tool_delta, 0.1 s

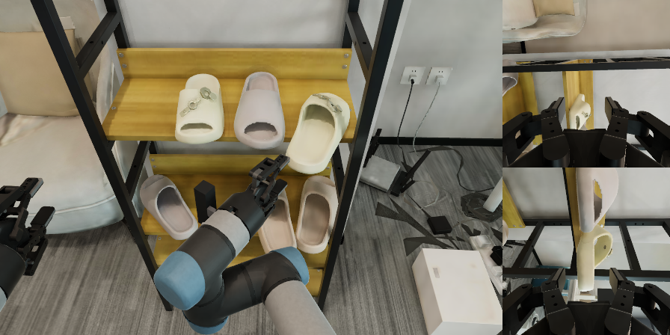R 50 533 491, 57 6 82, 2 -100 6, 57. L -327 447 359, 5 15 99, 3 -99 14, 51. Camera 1401, -1 72 69, 100 1 0

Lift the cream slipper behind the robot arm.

R493501501500498500501 L500500500500500500499
